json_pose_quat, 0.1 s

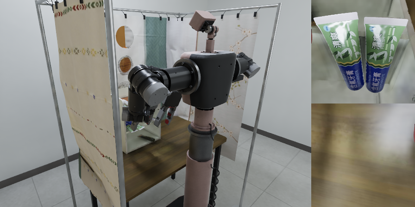R 347 0 186, 21 28 -94, 11 -96 -26, 106. L 365 175 222, 44 2 -90, -6 100 0, 106. Camera -596 848 805, 72 -60 -34, -64 -77 0
{"right": {"position": [0.347, 0.000, 0.186], "rotation": [0.138, -0.983, -0.040, -0.115], "gripper": 0.106}, "left": {"position": [0.365, 0.175, 0.222], "rotation": [0.223, -0.027, 0.974, 0.007], "gripper": 0.106}}

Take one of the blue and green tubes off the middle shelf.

{"right": {"position": [0.339, -0.002, 0.176], "rotation": [0.181, -0.979, -0.060, -0.070]}}
